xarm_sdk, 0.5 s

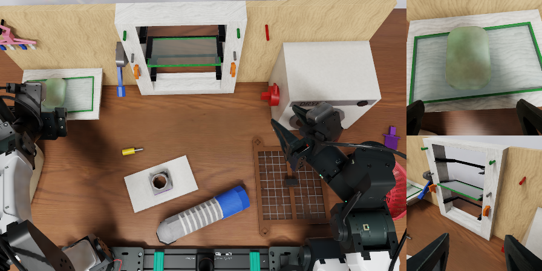R 263 -154 302, 82 54 -20, 55 -84 0, 48. L 343 383 152, 70 3 -71, -2 -100 -6, 83. Camera 13 8 914, 33 0 -94, 0 -100 0
right.set_servo_cartesian([263.4, -153.7, 302.3, 179.1, -78.5, 34.2])
right.set_gripper_position(445)
left.set_servo_cartesian([342.6, 383.3, 151.5, -175.4, -44.6, -4.1])
left.set_gripper_position(772)

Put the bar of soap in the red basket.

right.set_servo_cartesian([263.4, -153.6, 302.3, 179.5, -78.5, 33.9])
right.set_gripper_position(443)
left.set_servo_cartesian([357.9, 388.2, 151.2, -180.0, -46.0, -0.5])
left.set_gripper_position(777)
